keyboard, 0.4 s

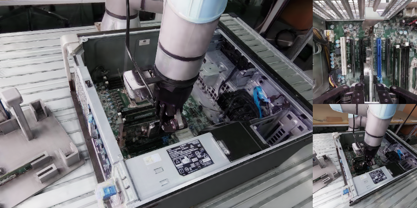R 79 407 301, 2 100 2, -39 -1 92, 16. Camera 491, 12 74 66, 99 -16 0

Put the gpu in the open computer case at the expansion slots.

> f4 x15
